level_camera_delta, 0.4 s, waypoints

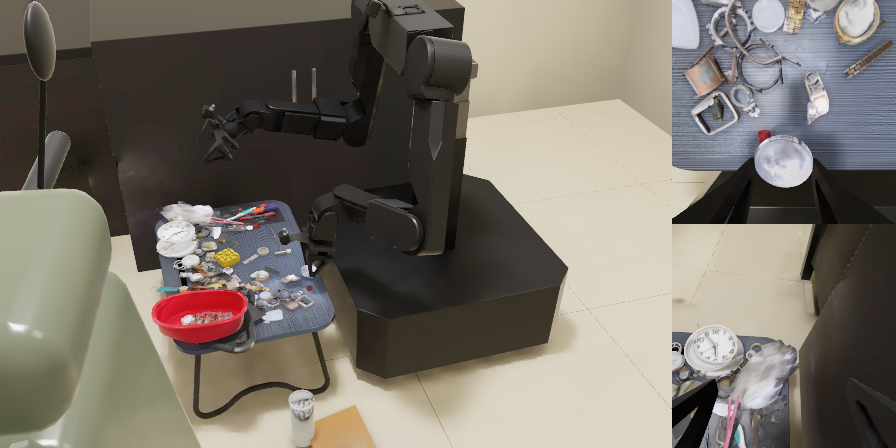R -371 1002 1835, -80 58 -15, -28 -14 95, 99. L -65 1173 1516, -23 97 -7, -27 1 96, 44. Base. Camera 1227, 0 56 83, 100 0 0

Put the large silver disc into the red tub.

R500500500500500500500 L396429447502511508496 B500500500
